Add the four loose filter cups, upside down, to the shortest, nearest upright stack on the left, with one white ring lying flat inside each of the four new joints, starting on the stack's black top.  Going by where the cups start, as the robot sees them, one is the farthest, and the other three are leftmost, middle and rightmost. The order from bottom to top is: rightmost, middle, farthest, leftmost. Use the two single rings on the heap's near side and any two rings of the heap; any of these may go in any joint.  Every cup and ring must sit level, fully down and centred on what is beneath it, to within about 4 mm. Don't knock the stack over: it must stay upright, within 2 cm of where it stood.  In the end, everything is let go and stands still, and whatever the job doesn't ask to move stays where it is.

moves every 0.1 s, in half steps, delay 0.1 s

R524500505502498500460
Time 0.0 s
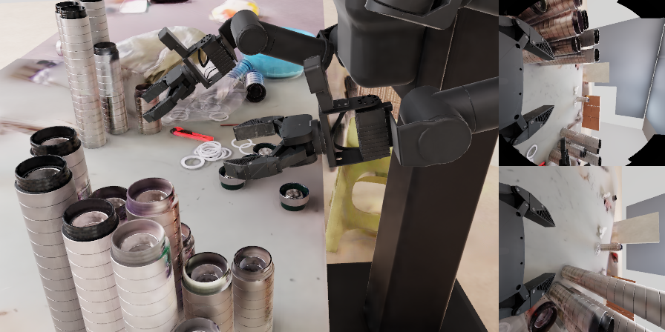C531 R425635541420558485481499598108e560596562 L483599432403523509509500600109e624551427

R548500510502496498460
R567506515510484494465e545472574
R573508517518472489481e534460603
R575512523524466489500
R573512517522466489500
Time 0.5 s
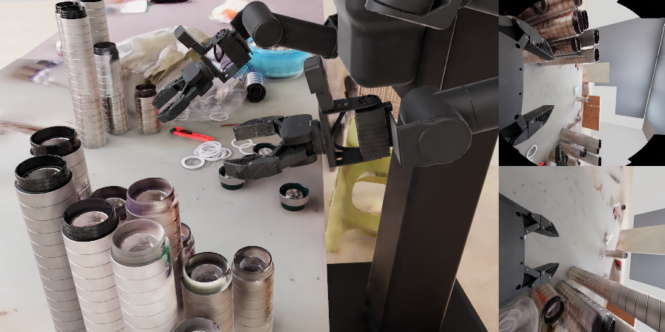C531 R440636543427564477464492593069e567590576 L483599432403523509509500600109e624551427

R573516519522468487500
R573514519522468487500
R573516519522468489500
R571516519522466489500
R561516514520466487500
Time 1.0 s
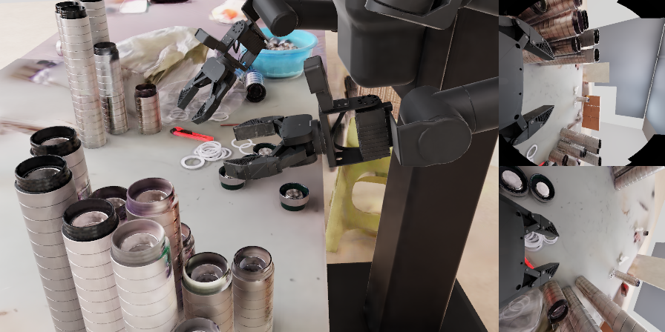C531 R458640547442576470437481576069e570576595 L483599432403523509509500600109e624551427

R551514514520468489500
R545512512520468489500
R548514510522466489500
R546512510522466489500
R548514508520466487500
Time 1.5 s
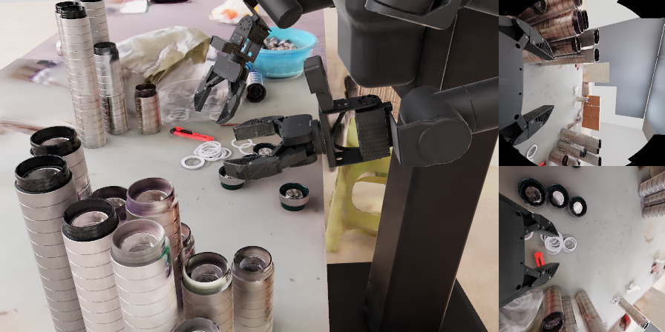C531 R470643550459586470417478550069e564562609 L483599432403523509509500600109e624551427

R546516510520466489500
R546516508520466489500
R550518508520466487500
R546518508520466487500
R544518510520466489500
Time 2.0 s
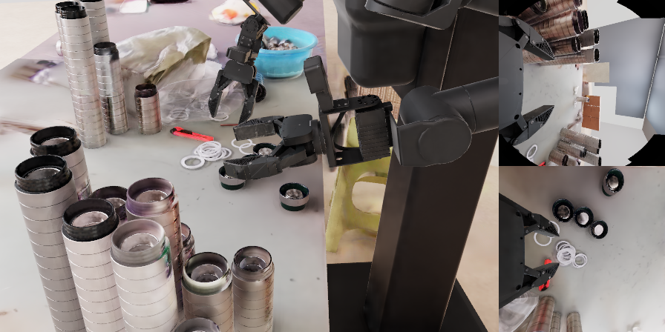C531 R482648552477594477404481520069e554550617 L483599432403523509509500600109e624551427

R544520510520466489500
R546524508520466489500
R542526508520466489500
R534526507520468487500
R524524505518468489500
